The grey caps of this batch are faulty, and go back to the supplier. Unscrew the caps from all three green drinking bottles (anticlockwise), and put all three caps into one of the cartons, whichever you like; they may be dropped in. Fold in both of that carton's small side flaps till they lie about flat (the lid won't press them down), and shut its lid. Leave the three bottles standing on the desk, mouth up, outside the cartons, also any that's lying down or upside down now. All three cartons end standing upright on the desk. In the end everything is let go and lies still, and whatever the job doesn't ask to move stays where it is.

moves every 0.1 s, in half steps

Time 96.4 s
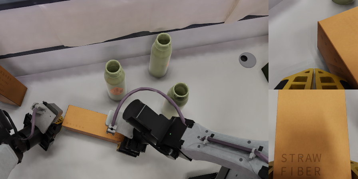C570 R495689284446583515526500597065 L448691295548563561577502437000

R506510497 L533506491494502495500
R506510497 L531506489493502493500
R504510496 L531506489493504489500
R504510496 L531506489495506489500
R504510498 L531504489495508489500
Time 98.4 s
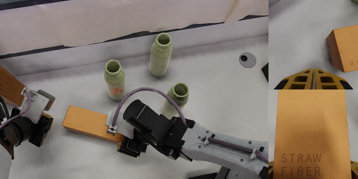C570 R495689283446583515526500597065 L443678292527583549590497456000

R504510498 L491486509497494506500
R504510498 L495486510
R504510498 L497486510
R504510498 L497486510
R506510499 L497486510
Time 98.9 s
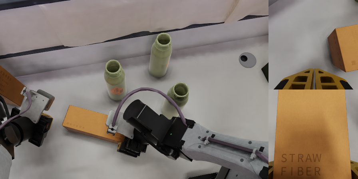C570 R495689283446583515526500597065 L442678292525583549590498457000

R504510498 L497486510
R504510498 L497484510
R504510498 L497486510
R504510498 L497488508
R504510498 L497490506
R504510498 L497490506
R506510499 L497490506
R504510498 L497490506
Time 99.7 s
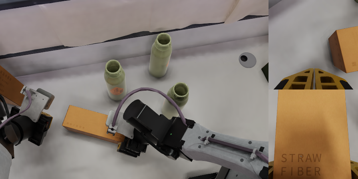C570 R495689283446583515526500597065 L442677292525584549590498457000

R504510498 L497490506
R504510498 L498492504
R504510498
R504510498
R506510499
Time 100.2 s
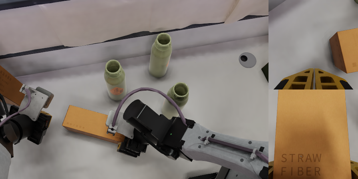C570 R495689283446583515526500597065 L442676293524584549590499457000

R500504500498500500530
R496500502500500500530
R504464502502500504516 L510488501500508498500
R507424507505500509500 L520478502498518498500
R499408512509500515500 L520476506500520498500
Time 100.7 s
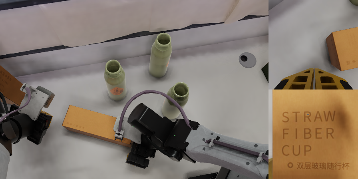C570 R504692279456589509526503597093 L443674293526585547589498455000

R468384523516496524500 L525486508502528500500
R449372525516490526500 L532500503500534500500
R443368525517488528500 L534506501498538500500
R435364524517486528500 L534504501500540500540
R434364522516486526500 L536502501502542502540
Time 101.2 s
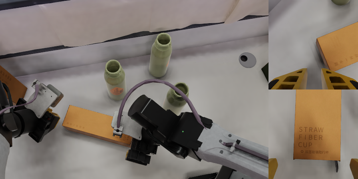C570 R502677281453588511521500598093 L448672293533586540579498438028

R436374520514488525500 L534504501502540500540
R451378533514498523500 L532504499502538500540
R470386543512508519500 L530506499500538498540
R477382556512518519500 L532504499500540498527
R491384569512528517500 L534504499502542498512
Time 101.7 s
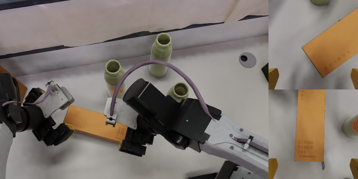C570 R499662285451586514523497597093 L454671293540587531563499422092

R505388575513534515500 L536504497504544498500
R507402569511534515500 L532504497504540498500
R515408570511538515500 L532506497502542498500
R525412573509542515500 L534506497502546498500
R520420564509536515500 L528508497502538496500
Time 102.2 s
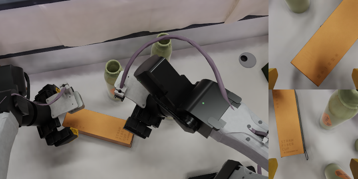C570 R505652296456586525543495590093 L460671292545587520541500409093

R524420565509538515500 L530508497502540496500
R532420565509540515500 L533508495500544496500
R526426559509536515500 L530508497500538496500
R532426559511538515500 L528508499502540496500
R542426560509542513500 L531508495501542494500
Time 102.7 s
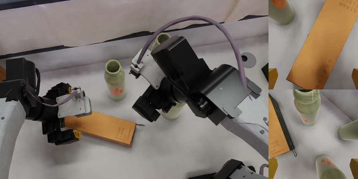C570 R515646305463587533562496579093 L465671291548587509518500402093

R535430556511536513500 L526508497501536494500
R537428554511538515500 L528510497501540494500
R547430553509540515500 L531510495501544494500
R538434548511534513500 L526510497501536494500
R538432546513534513500 L523512494498534496500
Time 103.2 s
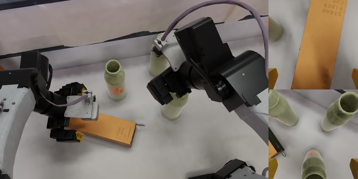C570 R524641311471587539577497564093 L469672291549587498496500400093

R540436540511534513500 L521510494498530496500
R542436540513534513500 L520512496498528496500
R537436538513532513500 L515512495498524496500
R531440531513528511500 L511512495496520496500
R525442531515524511500 L509512495496516498500
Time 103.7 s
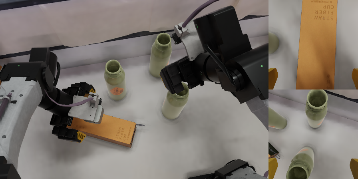C570 R534638315478587543587498549093 L473672290549586490480500402093

R519446528515520511500 L509512495496514498500
R514446523515516511500 L507510495496512498500
R512446523515516511500 L504512496496508498500
R512446523515516511500 L502512496496506498500
R514446523515516510500 L502512496
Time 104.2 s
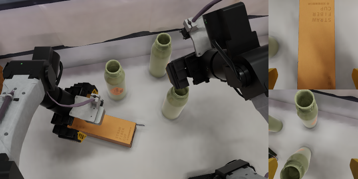C570 R538637317480587544591499542093 L474672290549586488476500403093

R514444521515516510500 L502512496
R510446521515512510500 L502512496
R504450520515510510500 L500512496
R500452520515508510500 L500512496
R498454518515506510500 L500510496
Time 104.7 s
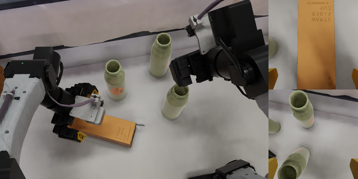C570 R539636317482587545592499539093 L474672290549586487475500403093

R498454518515506510500 L500508496
R498454518515506510500 L500508496
R496454518515506510500 L500508496
R496454518515506510500 L500508496
R496454518515506510500 L500506496
R496454518515506510500 L500504498
R496454518515506510500
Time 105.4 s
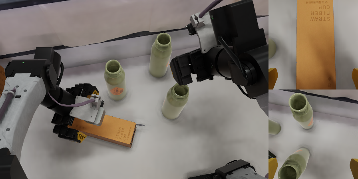C570 R539634318481586547593500538093 L474673290549586486474499404093

R497462514513504507500
R499474510510504505500
R500486504506502503500
R500488504
R500488504
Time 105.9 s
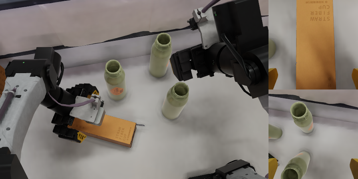C570 R539632319480585549593501536093 L474673290549586486474499404093

R500488502
R500488502
R500488502
R500488502
R500488502
R500488502
R502490500
R500492500
R500494500
R500494500
R500494498 L511528491498498500500
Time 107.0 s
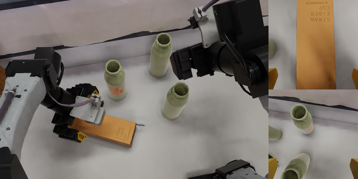C570 R539631320480584550593501536093 L474674289550586485474499404093

R500494498 L522554484498496498500
R500494498 L526562480496494498500
R500494498 L530560479494494499500
R500494498 L534562485496494500500
R500494498 L529556487496496500500
